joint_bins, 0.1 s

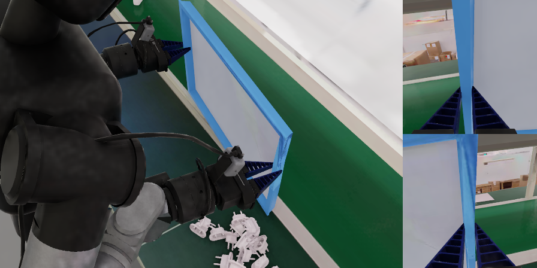R joints 23 -19 35 -128 87 37 3, 366 -190 234, 99 -11 -1, -11 -99 -10, 18. L joints -9 69 -57 -113 -76 57 -36, 428 292 212, 99 -11 -1, -11 -99 -11, 18. Camera -44 -566 955, 34 56 -75, 85 -52 0

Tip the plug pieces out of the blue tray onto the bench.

126 128 127 126 118 128 119 0 127 130 128 128 129 126 127 0
